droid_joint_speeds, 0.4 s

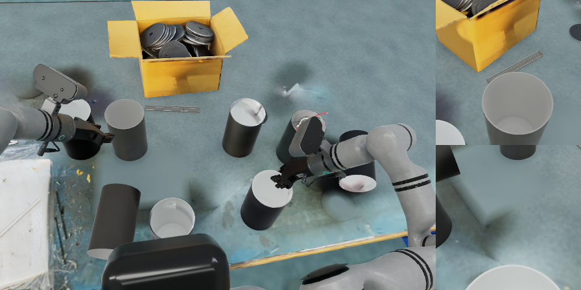R joints 13 60 -81 -93 -85 -88 137, 333 -323 147, 28 37 -88, 80 -60 0, 8. L joints -58 -98 71 89 131 103 -172, 473 100 215, 44 -41 -80, -68 -73 0, 38. Camera -19 -9 889, 52 -20 -83, -19 -97 12

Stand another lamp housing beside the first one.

[0.01, -0.02, 0.02, 0.00, 0.02, -0.03, 0.02, 1.00, -0.38, 0.00, 0.08, -0.49, 0.05, -0.10, 0.06, 0.42]
